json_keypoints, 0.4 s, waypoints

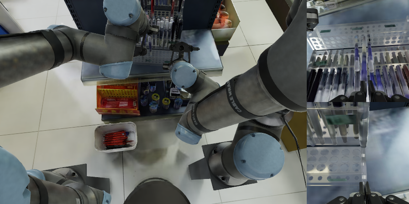R 451 -197 581, 65 -16 -74, -23 -97 1, 4. L 502 -57 753, 58 -19 -79, 31 95 0, 8. Camera -21 -15 1250, 41 -6 -91, -15 -99 0
{"right": {"points": [373.4, -177.9, 670.3, 454.0, -185.3, 580.9, 448.3, -209.1, 581.1]}, "left": {"points": [432.7, -34.9, 848.5, 506.5, -43.6, 753.3, 497.8, -70.5, 753.2]}}

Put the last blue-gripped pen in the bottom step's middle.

{"right": {"points": [373.6, -177.9, 670.5, 453.7, -187.2, 581.0, 448.9, -207.0, 581.1]}, "left": {"points": [432.6, -35.1, 798.2, 505.3, -47.9, 703.1, 499.1, -66.9, 703.0]}}
